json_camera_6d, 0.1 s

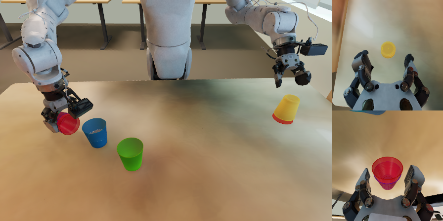R -350 46 695, 6 81 58, -54 52 -67, 99. L 463 -94 724, 11 99 -11, -99 10 -13, 92. Camera 509, 1 -78 -62
{"right": {"position": [-0.350, 0.046, 0.695], "rotation": [0.840, 0.278, -0.467, -0.540, 0.515, -0.665], "gripper": 0.099}, "left": {"position": [0.463, -0.094, 0.724], "rotation": [0.122, -0.122, -0.985, -0.986, 0.096, -0.134], "gripper": 0.092}}

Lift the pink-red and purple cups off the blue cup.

{"right": {"position": [-0.350, 0.049, 0.699], "rotation": [0.840, 0.283, -0.462, -0.540, 0.513, -0.667], "gripper": 0.061}, "left": {"position": [0.463, -0.094, 0.724], "rotation": [0.122, -0.122, -0.985, -0.986, 0.095, -0.134], "gripper": 0.092}}
